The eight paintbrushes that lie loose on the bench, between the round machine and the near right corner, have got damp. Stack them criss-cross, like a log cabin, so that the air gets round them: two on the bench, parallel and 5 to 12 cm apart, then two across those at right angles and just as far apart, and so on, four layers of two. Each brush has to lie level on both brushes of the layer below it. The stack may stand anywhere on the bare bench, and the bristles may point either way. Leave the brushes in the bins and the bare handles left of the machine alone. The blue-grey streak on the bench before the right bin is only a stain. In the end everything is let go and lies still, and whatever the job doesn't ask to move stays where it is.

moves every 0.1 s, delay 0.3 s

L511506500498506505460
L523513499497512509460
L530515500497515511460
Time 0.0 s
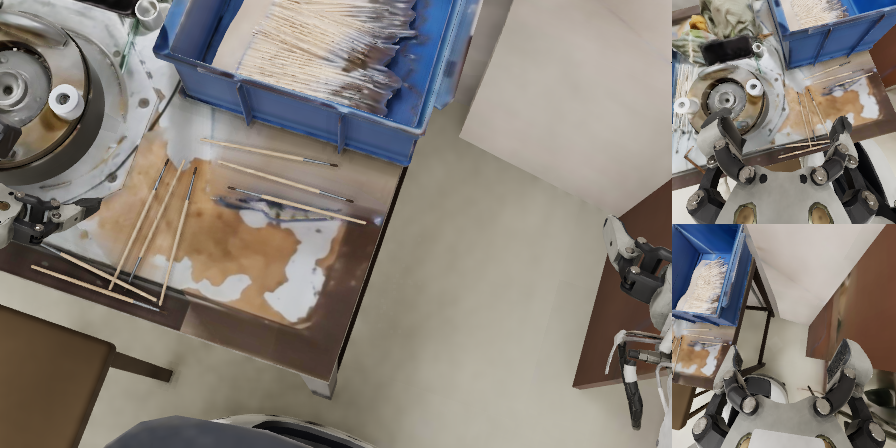C576 R581680295512560579599501484121e600681185 L432708319542561567584501446120e403692202

L531516500496515512460
L532515500496515512460
L532515500496515511460
L531516500496516511469
L530516500496516512482e484493542
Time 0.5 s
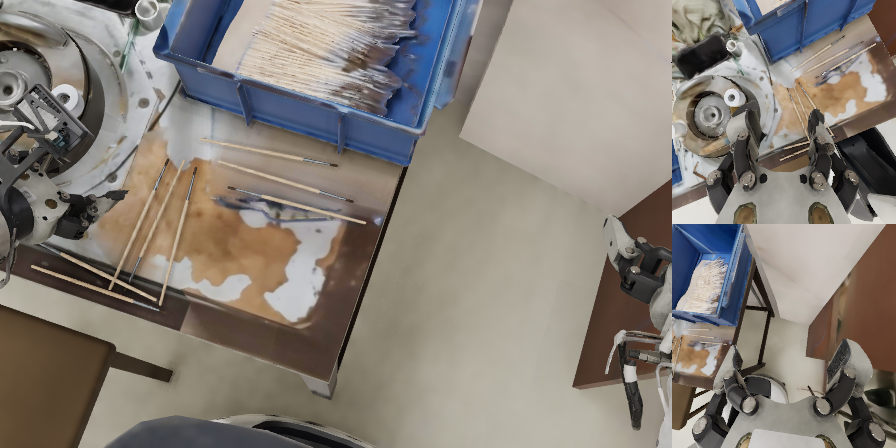C576 R581680295512560579599501484121e600681185 L444716319543574552568512428048e397692213

L530515501496515512494e485490546
L529516500496515512500
L530515500497515512500
L531515500497516512500e504491547
L531515500496516511500e505488549
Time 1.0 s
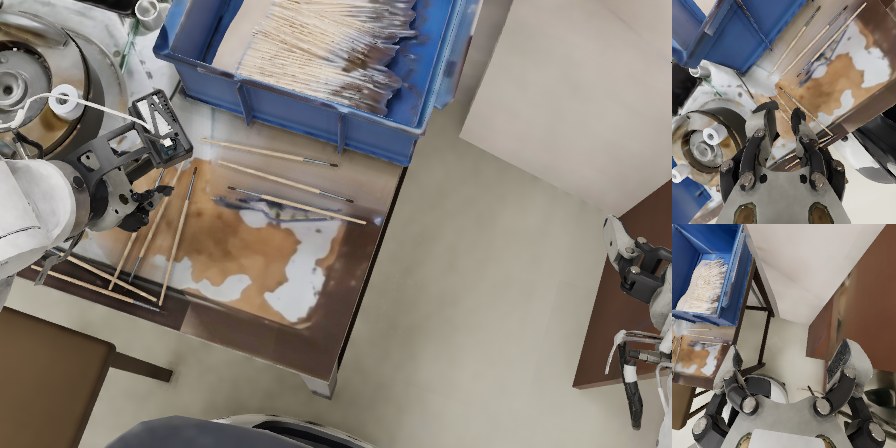C576 R581680295512560579599501484121e600681185 L459724318538586535544516412017e393690233

L527516501496515512500
L529515501497515512500
L532515501496515512500e525490542
L531515501496515512500e521480548
L527514503497515513500
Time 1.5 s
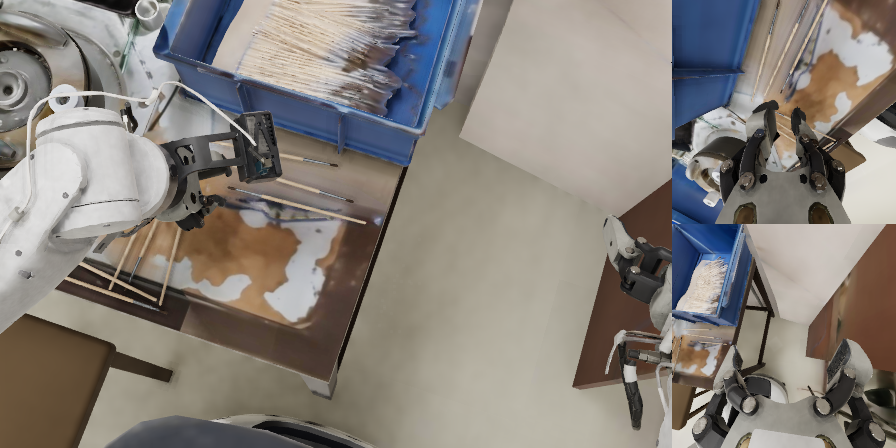C576 R581680295512560579599501484121e600681185 L473733318526595519515516402017e399687254

L515508502499509508500
L515507502499508506500
L516510501498509507500e520485523
L518509500498509507500e522484523
L509504502499505505500
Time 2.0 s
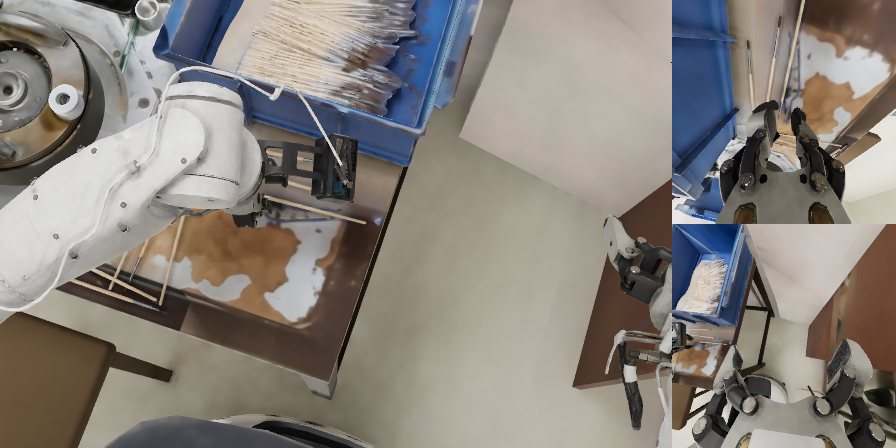C576 R581680295512560579599501484121e600681185 L484739318513599509492510401017e410681271

L507505501499504504500
L507506501499504504500
L508506500499505503500e510485515
L507505500499504503500e507481516
L502504504500503504500
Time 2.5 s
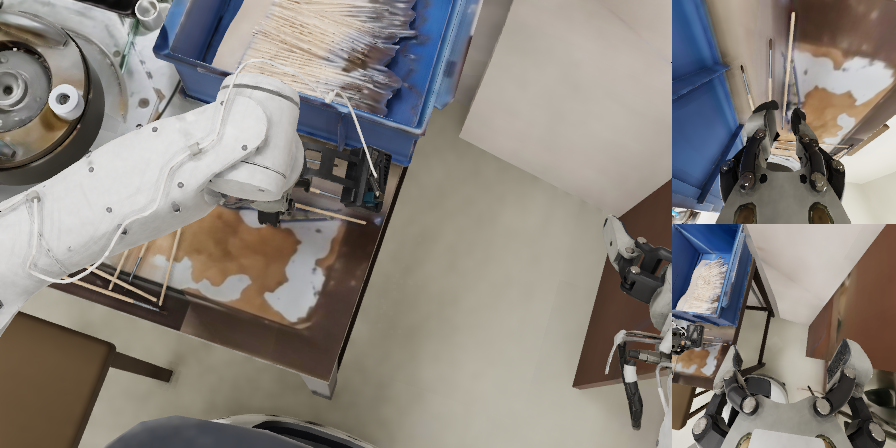C576 R581680295512560579599501484121e600681185 L490743318505600505481506402017e417676278

L502502502
L502503500
L501505500500502501500e501486510
L501506499e502482513
L498504504501502502500
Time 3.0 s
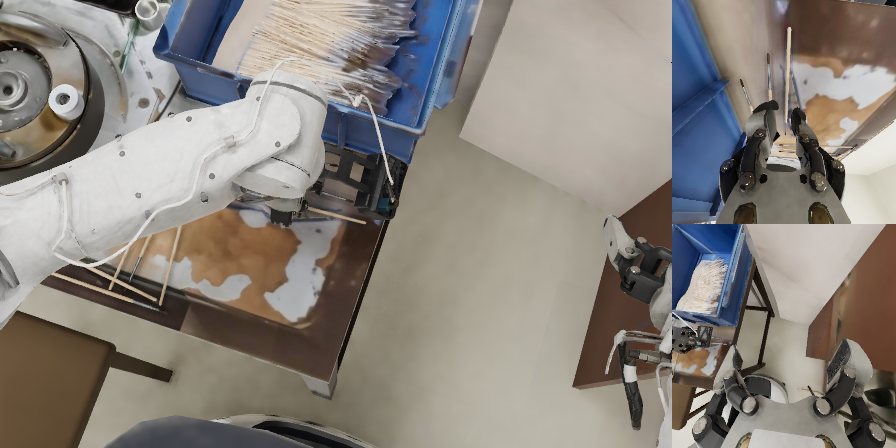C576 R581680295512560579599501484121e600681185 L492744319502600504477504403017e421671282

L499502502
hold
hold
hold
L500503499
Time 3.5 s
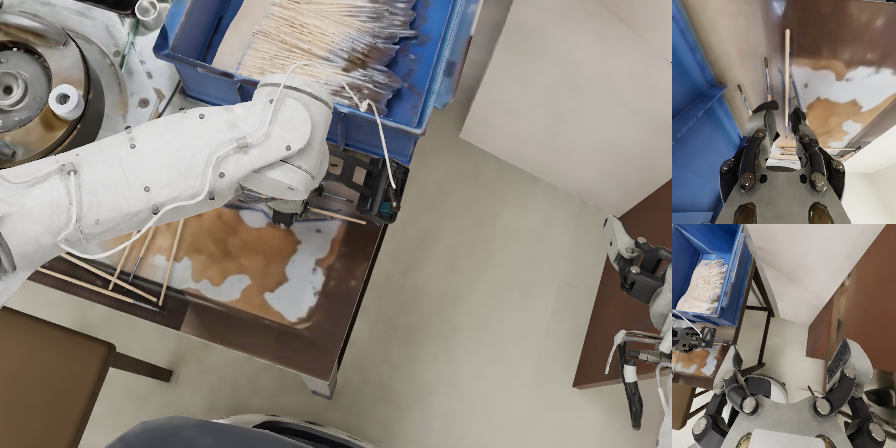C576 R581680295512560579599501484121e600681185 L493746319501600503474503403017e422668285

L499505499
L498507499
L498507498e500490506
L498507498e501488508
L496505503
L498503502
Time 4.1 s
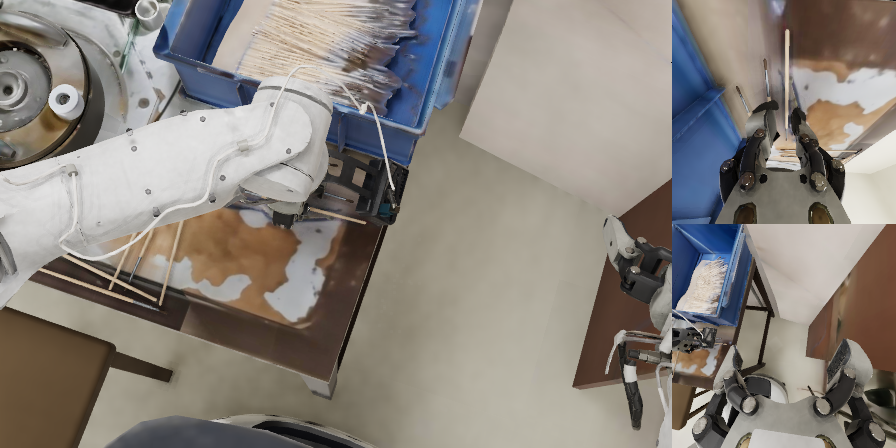C576 R581680295512560579599501484121e600681185 L493749317502600502474503403017e422668285

hold
hold
hold
hold
L500501500500500501483
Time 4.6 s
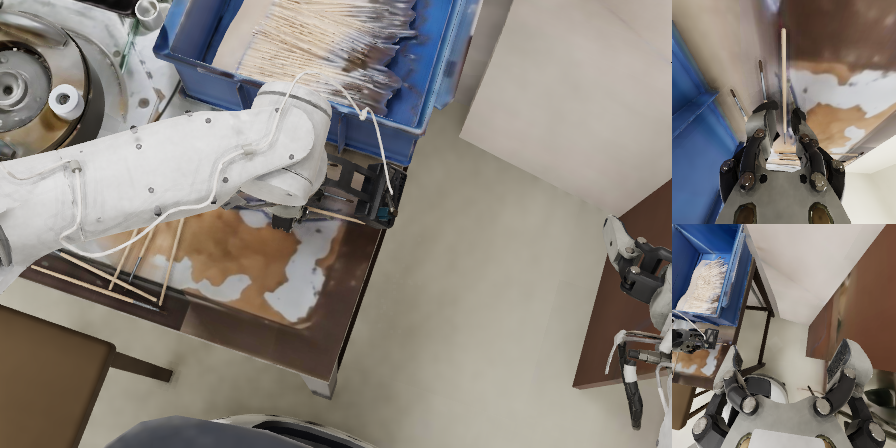C576 R581680295512560579599501484121e600681185 L492750318501600503474503404017e422665287

L500501500500500501483
L500500500500500500493
hold
hold
hold
L500495500
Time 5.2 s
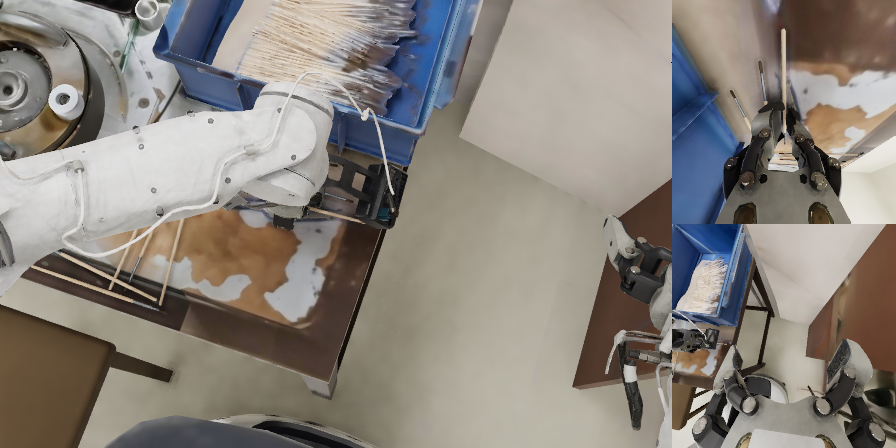C576 R581680295512560579599501484121e600681185 L492750318500600503474503404003e422665287

L500491500
L498484495
L496479489e488484507
L498485492e492486506
L498494500
hold
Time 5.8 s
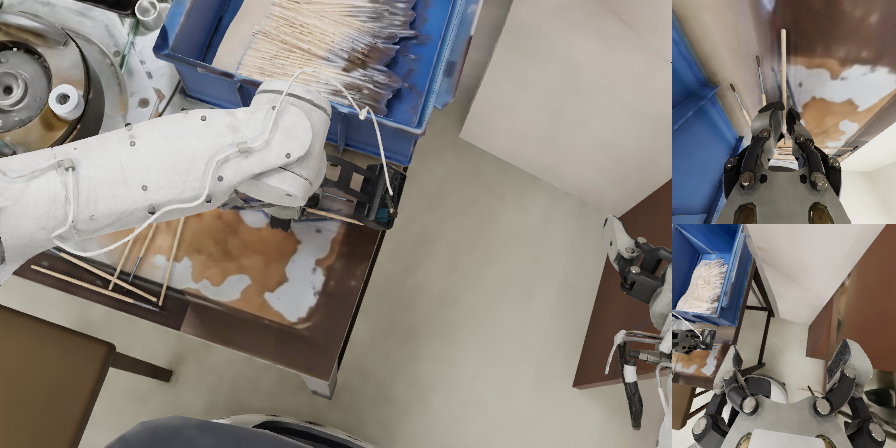C576 R581680295512560579599501484121e600681185 L492744315500600502475502403003e420664287

hold
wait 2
L495501486
L489501472500501500498
L491502475
L491502475500502500498e489492501
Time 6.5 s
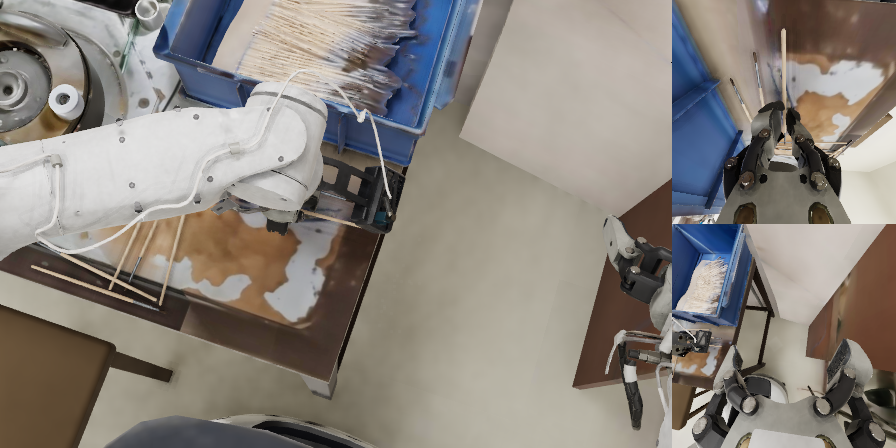C576 R581680295512560579599501484121e600681185 L491743314500600504475504403003e417660288

L489502472e487490502
L489501475500503501498
L492501479
L493502481
L493504481e495493501
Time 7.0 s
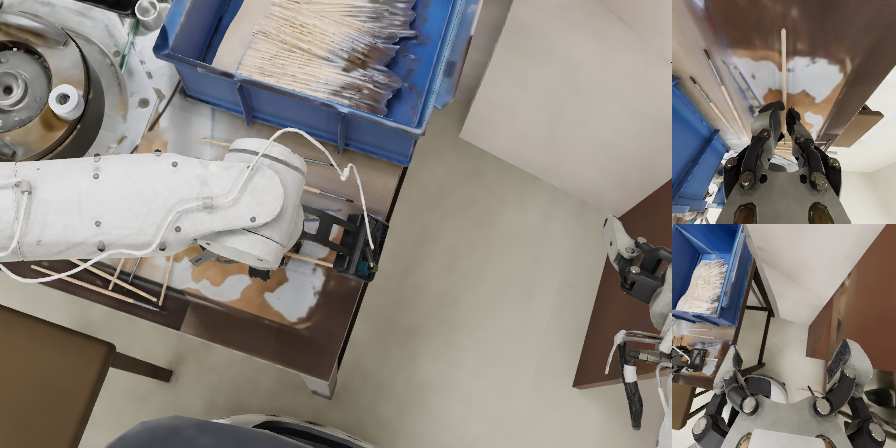C576 R581680295512560579599501484121e600681185 L486744300500600503472503404003e411659288

L495503487e498490504
L496504494500502500498
L497507496
L498508495
L498507495
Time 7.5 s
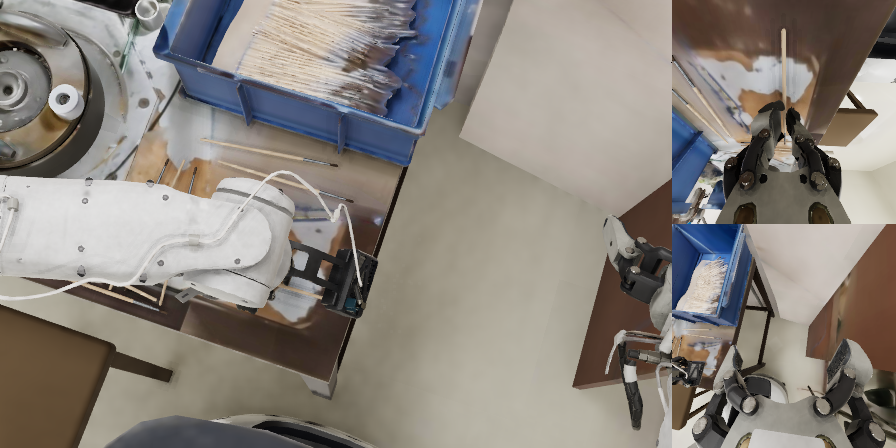C576 R581680295512560579599501484121e600681185 L484745293500600503470503405003e409657288

L499505496e503494504
L500505498e505492505
L500505501
L500506501
L500505500
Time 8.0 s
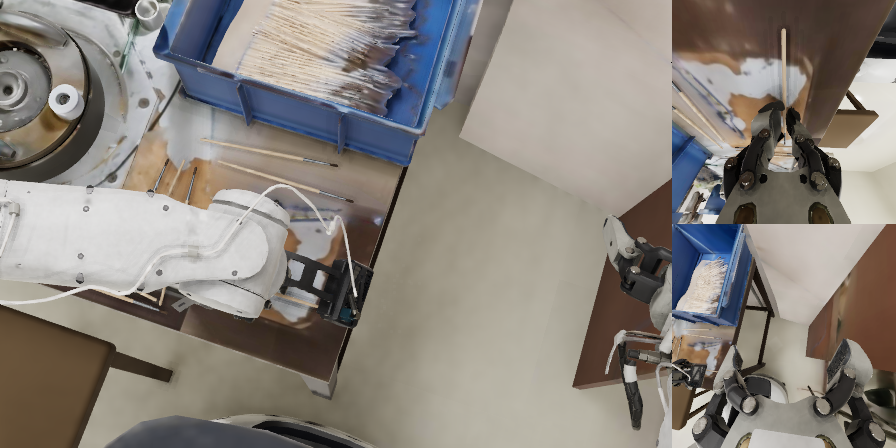C576 R581680295512560579599501484121e600681185 L483748291501600503470503405003e409656288

L500503499500500500514
L500501499500500500514
L501501500500500500511
hold
hold
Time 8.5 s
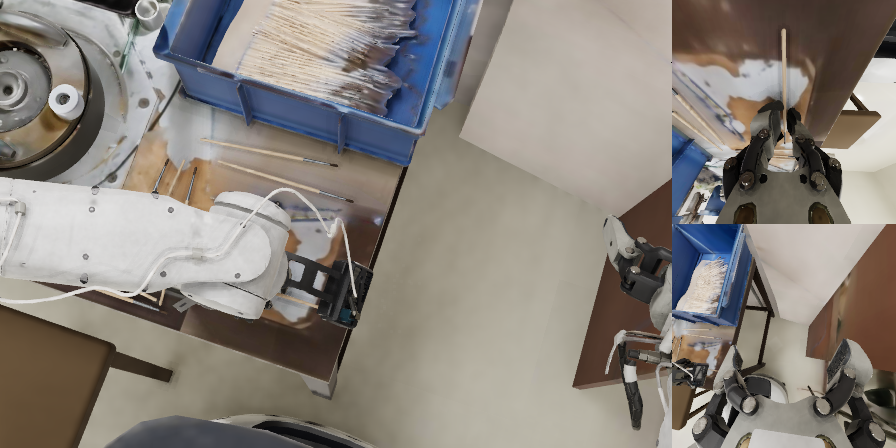C576 R581680295512560579599501484121e600681185 L483749292500600503470503405013e409656288

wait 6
L501487507
L502474515
L506478529
L508490537
L508497539
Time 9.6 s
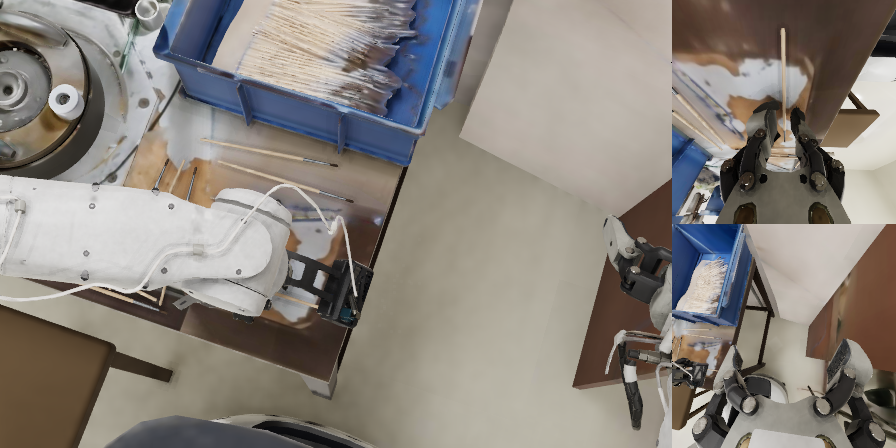C576 R581680295512560579599501484121e600681185 L483745293500600502470502405015e410655289

L506498525
L505498525
L506498531
L507497534
L507499530
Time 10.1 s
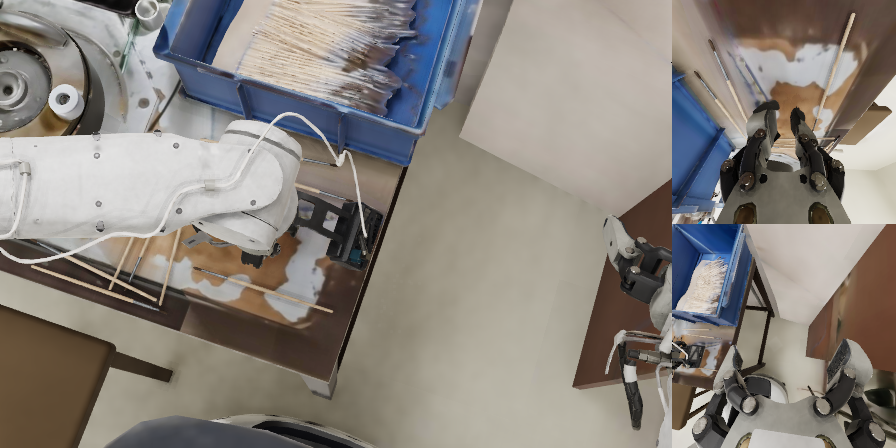C576 R581680295512560579599501484121e600681185 L485744308500600503469502405015e414652291

L506501526
L504501523
L503500515
L502503509
L502506507
